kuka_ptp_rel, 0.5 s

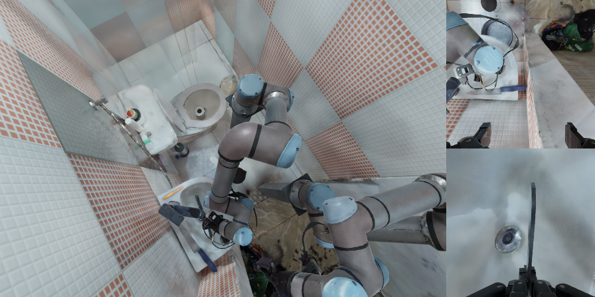R joints 133 -44 96 -146 -127 -213, 505 141 1077, 45 -41 -79, 83 -15 54, 6. L joints 73 -126 112 -102 -81 -16, 373 358 1534, 46 2 -89, -3 100 1, 88. Camera 332 32 2267, -8 -14 -99, -86 51 0

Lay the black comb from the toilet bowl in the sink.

R: PTP_REL {A1 -0.29, A2 2.38, A3 -0.59, A4 -2.01, A5 0.03, A6 -0.37}
R: GRIP(0.0)
